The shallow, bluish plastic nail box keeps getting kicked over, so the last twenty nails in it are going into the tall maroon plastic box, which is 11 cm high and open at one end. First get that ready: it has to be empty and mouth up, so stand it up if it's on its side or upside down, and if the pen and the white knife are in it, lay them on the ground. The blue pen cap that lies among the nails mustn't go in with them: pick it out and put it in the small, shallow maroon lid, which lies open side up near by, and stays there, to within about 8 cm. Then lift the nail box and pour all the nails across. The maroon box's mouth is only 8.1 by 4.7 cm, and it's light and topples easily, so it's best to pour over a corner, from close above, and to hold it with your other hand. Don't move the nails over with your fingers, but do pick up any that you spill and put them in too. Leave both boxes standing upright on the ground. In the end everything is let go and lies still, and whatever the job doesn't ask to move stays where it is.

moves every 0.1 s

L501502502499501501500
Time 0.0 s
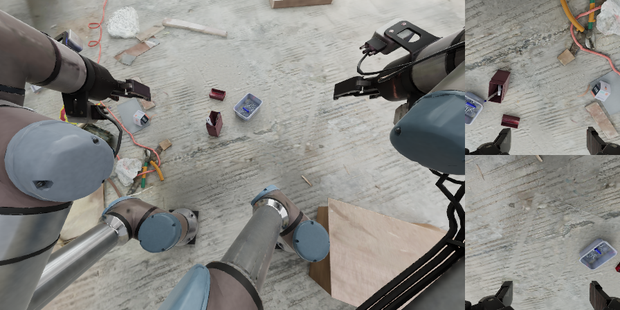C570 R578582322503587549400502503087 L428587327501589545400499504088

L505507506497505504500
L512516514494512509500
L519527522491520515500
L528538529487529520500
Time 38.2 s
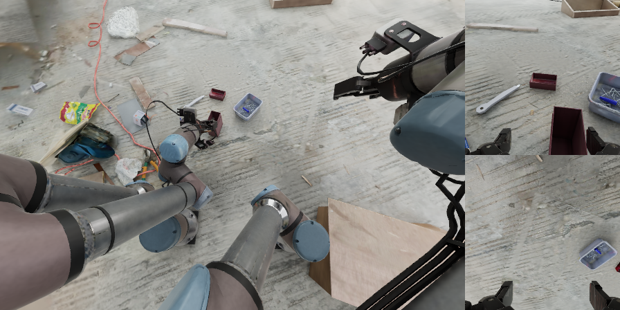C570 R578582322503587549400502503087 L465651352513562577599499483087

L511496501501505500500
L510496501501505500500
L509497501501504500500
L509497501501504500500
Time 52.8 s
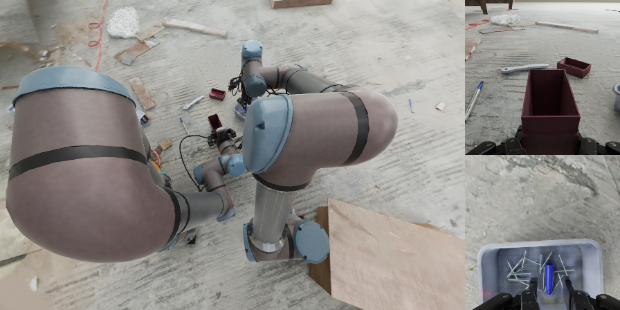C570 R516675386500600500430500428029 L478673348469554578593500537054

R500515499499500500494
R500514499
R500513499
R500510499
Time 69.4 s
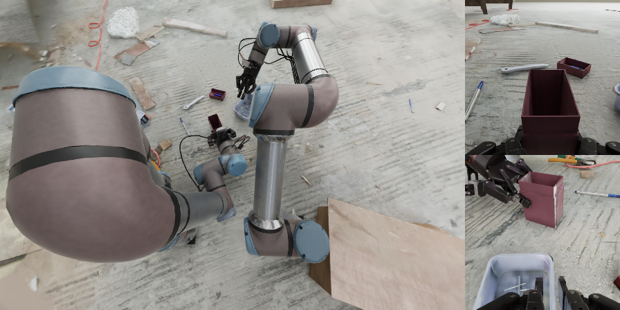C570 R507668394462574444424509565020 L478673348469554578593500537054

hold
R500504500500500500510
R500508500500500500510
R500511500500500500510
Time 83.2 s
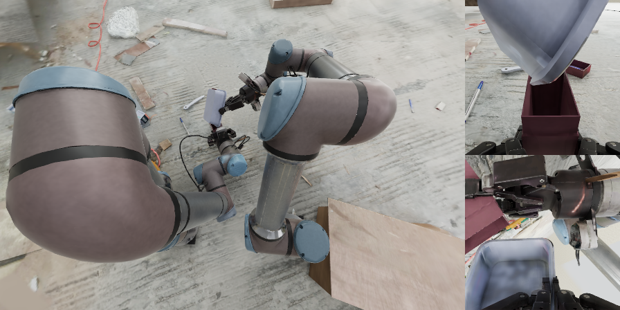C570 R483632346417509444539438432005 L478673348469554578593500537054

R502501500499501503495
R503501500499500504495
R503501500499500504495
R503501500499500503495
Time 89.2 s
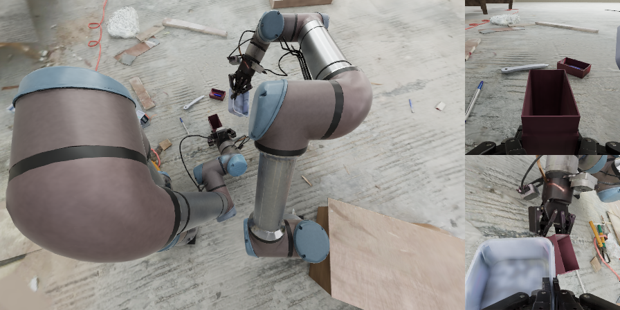C570 R497647376453570446418443497005 L478673348469554578593500537054

R517540533479528471495
R517540532480528471495
R516540530481527472495
R515539528482526473495
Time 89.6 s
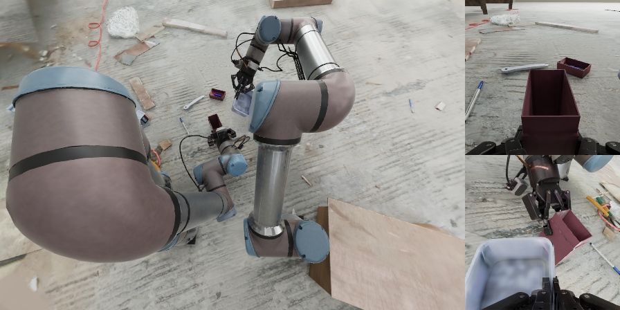C570 R501656384458571444409466525005 L478673348469554578593500537054

R515538525483525474495
R514536523485524476495
R513534521486523477495
R512532518487521479495
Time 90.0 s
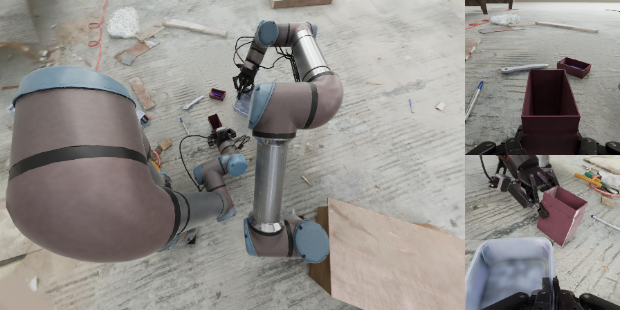C570 R504664390461573443412489546005 L478673348469554578593500537054

R511529516489519481495
R510526514490516484495
R509523511492514486495
R507519509493511489495
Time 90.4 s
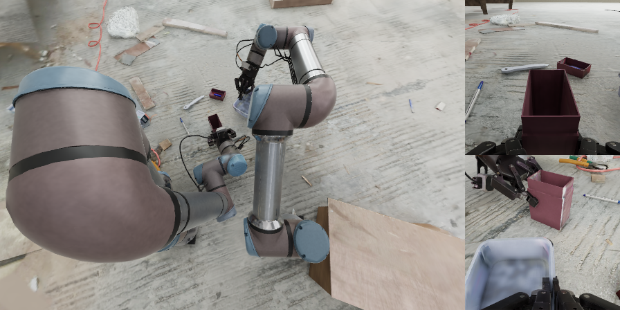C570 R506670393464574443419506558005 L478673348469554578593500537054

R506514506495508492495
R504510503497505495495
R503507501498503498495
R502505500
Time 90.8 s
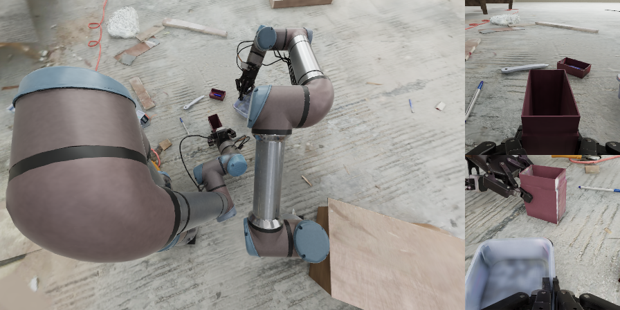C570 R507672395465574443423511562005 L478673348469554578593500537054

R502505500
R502504500
R501504499
R501503499
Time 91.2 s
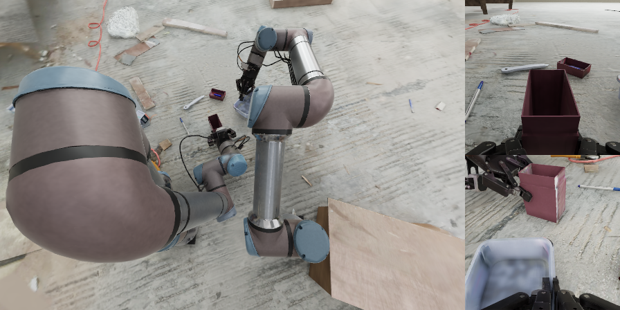C570 R507673395464574443423511563005 L478673348469554578593500537054

R501502499
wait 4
R499501500
R499503500
R499504500
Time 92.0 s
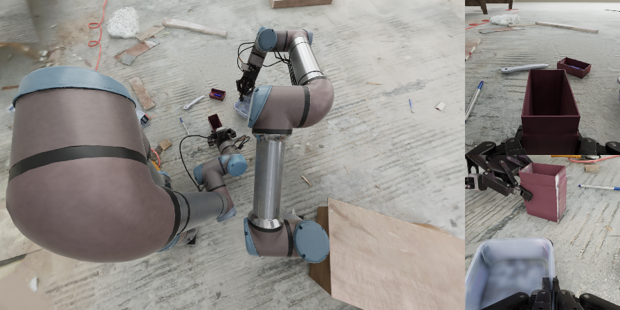C570 R508673394464573442423512563005 L478673348469554578593500537054

R499506501501500500495
R499506501
R499506501501501501495
R499505500
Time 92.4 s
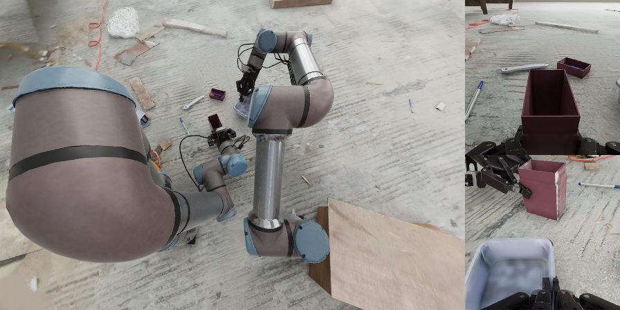C570 R507675394464573443423511563005 L478673348469554578593500537054

R499505500
R500503501502501501495
R500502501
R500501501
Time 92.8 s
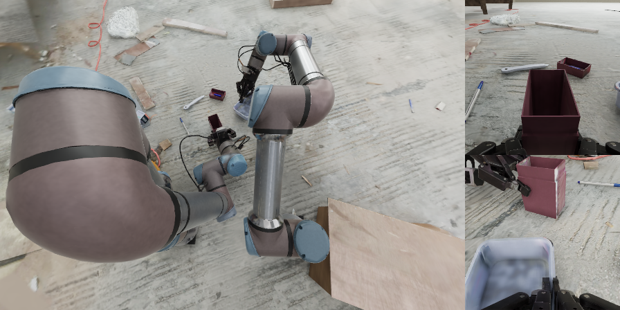C570 R507677394463573443423510564005 L478673348469554578593500537054

R500501501
R500501501
R500502501
R500502501
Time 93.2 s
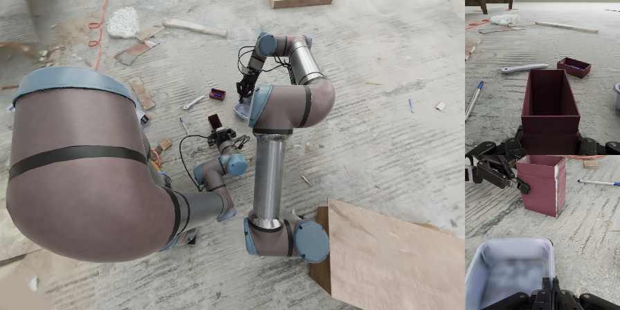C570 R507678394462574444424510564005 L478673348469554578593500537054

R500502501
R500501501502500500495
hold
hold
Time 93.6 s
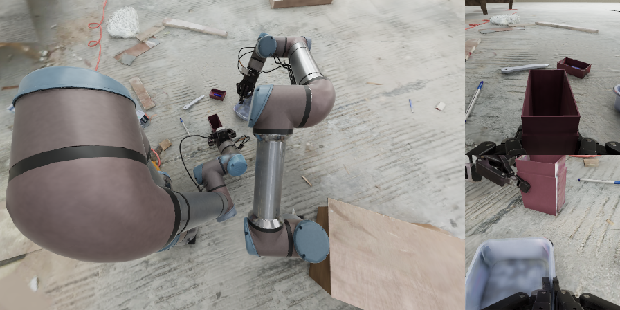C570 R507678394462574444424509564005 L478673348469554578593500537054

R500498502
R500498502
R500498502
hold
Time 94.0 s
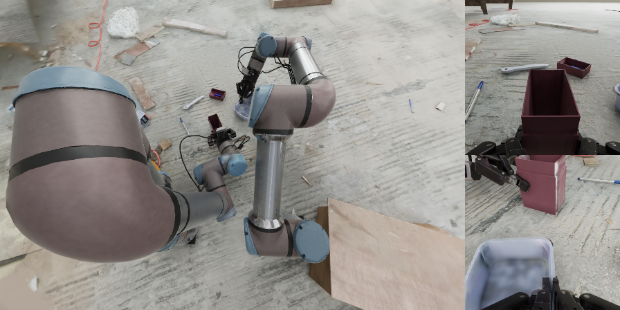C570 R507678395462575445424509564005 L478673348469554578593500537054

hold
hold
hold
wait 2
R500500500499500500527 L500500500500500500531
